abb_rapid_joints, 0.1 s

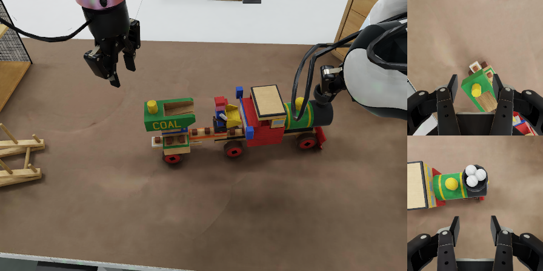R joints 0 -25 18 -137 2 129 14, 468 -220 238, 29 3 -96, 9 -100 -1, 47. L joints -16 -8 -5 -113 0 104 -86, 487 232 258, -1 3 -100, 92 -38 -2, 54. Camera -7 -2 703, 61 9 -79, 9 -100 -4
T_ROB_R: MoveAbsJ [-0.2,-25.0,18.1,-136.9,2.1,128.7,14.3], vmax, fine, tool0;
T_ROB_R: g_MoveTo 47.0;
T_ROB_L: MoveAbsJ [-15.7,-7.8,-5.3,-113.4,0.3,104.4,-85.9], vmax, fine, tool0;
T_ROB_L: g_MoveTo 53.7;

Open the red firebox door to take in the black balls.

T_ROB_R: MoveAbsJ [-2.0,-19.0,15.4,-129.1,2.2,120.4,10.2], vmax, fine, tool0;
T_ROB_R: g_MoveTo 87.1;
T_ROB_L: MoveAbsJ [-14.5,-10.9,-2.2,-117.7,-1.3,106.7,-76.3], vmax, fine, tool0;
T_ROB_L: g_MoveTo 87.5;
